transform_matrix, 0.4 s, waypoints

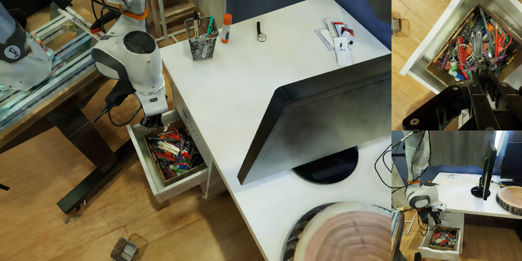R 182 -307 -87, -5 -2 -100, 96 28 -5, 16. Camera -42 -685 662, 34 31 -89, 66 -75 0
matrix: -0.278 0.959 -0.051 0.182 0.961 0.277 -0.021 -0.307 -0.007 -0.055 -0.998 -0.087; gripper: 0.016

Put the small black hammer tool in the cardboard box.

matrix: -0.355 0.934 -0.032 0.186 0.934 0.353 -0.061 -0.325 -0.046 -0.052 -0.998 -0.231; gripper: 0.000
